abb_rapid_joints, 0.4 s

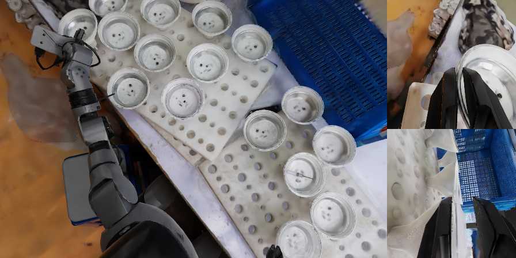R joints -1 -96 61 -16 -28 -18 -63, 203 -187 107, 74 66 -7, 17 -9 98, 21. L joints -20 64 61 38 -62 30 59, 122 604 142, -2 83 -56, 86 30 42, 7. Camera 132 43 849, 15 18 -97, 77 -64 0
T_ROB_R: MoveAbsJ [-0.5,-96.2,61.4,-16.0,-28.3,-17.8,-63.1], vmax, fine, tool0;
T_ROB_R: g_MoveTo 20.5;
T_ROB_L: MoveAbsJ [-20.3,63.7,60.6,38.2,-61.5,30.4,59.5], vmax, fine, tool0;
T_ROB_L: g_MoveTo 7.5;

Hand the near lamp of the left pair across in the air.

T_ROB_R: MoveAbsJ [0.2,-97.7,60.8,-18.7,-27.8,-17.0,-65.0], vmax, fine, tool0;
T_ROB_R: g_MoveTo 21.7;
T_ROB_L: MoveAbsJ [-12.5,69.8,73.9,25.5,-73.1,50.2,64.0], vmax, fine, tool0;
T_ROB_L: g_MoveTo 0.0;
